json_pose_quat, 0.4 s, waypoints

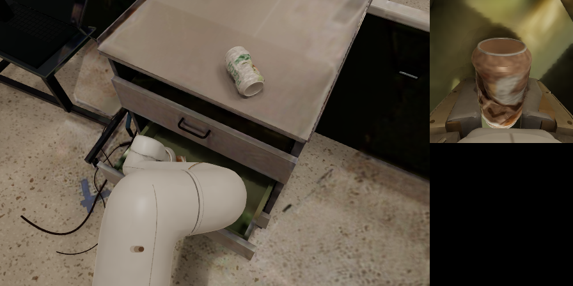R 630 126 366, 37 6 -93, 76 55 34, 60. Camera 279 -222 1330, 45 23 -86, 45 -89 0
{"arm": {"position": [0.630, 0.126, 0.366], "rotation": [0.154, 0.459, 0.867, 0.117], "gripper": 0.060}}

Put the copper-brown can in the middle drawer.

{"arm": {"position": [0.630, 0.127, 0.365], "rotation": [0.154, 0.458, 0.868, 0.117], "gripper": 0.088}}
